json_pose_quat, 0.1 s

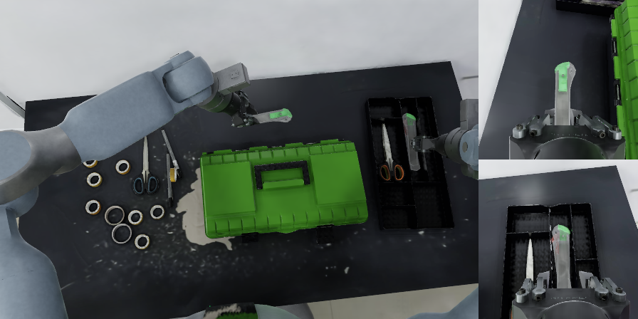R 435 -505 72, 35 -5 -93, -13 -99 0, 46. L 545 -103 75, 5 -48 -87, -100 -9 -1, 24. Camera 145 -18 1014, 30 -3 -95, -11 -99 0
{"right": {"position": [0.435, -0.505, 0.072], "rotation": [0.015, 0.981, -0.066, 0.181], "gripper": 0.046}, "left": {"position": [0.545, -0.103, 0.075], "rotation": [0.165, 0.713, -0.655, 0.189], "gripper": 0.024}}

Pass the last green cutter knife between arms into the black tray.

{"right": {"position": [0.435, -0.504, 0.072]}, "left": {"position": [0.545, -0.103, 0.071], "rotation": [0.164, 0.713, -0.658, 0.180], "gripper": 0.000}}
